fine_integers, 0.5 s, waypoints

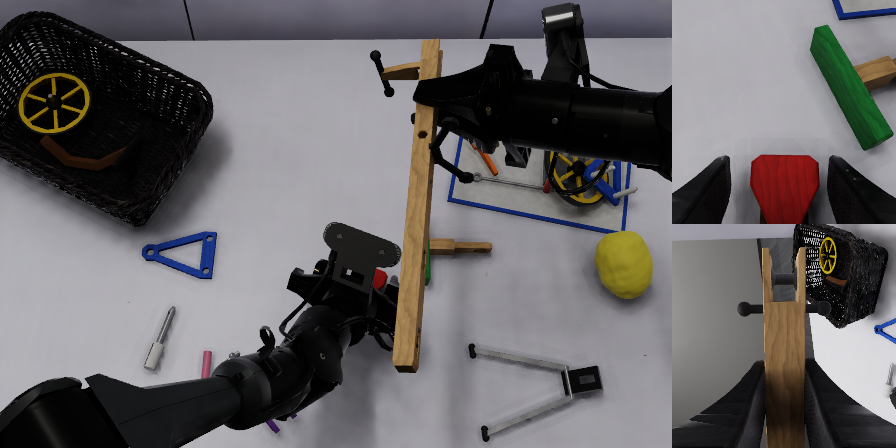R 421 -67 312, 33 89 -32, -12 -29 -95, 18. L 355 -19 36, 65 -25 -72, -37 -93 -1, 52. Camera 28 14 931, 40 0 -92, 1 -100 0
42140,-6715,31159,-18669,3438,-2378,1778,35528,-1937,3581,27482,-5273,11075,5192

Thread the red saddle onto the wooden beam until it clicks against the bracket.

42134,-6713,31159,-18687,3431,-2377,0,36010,-2332,2822,27429,-5232,10938,960
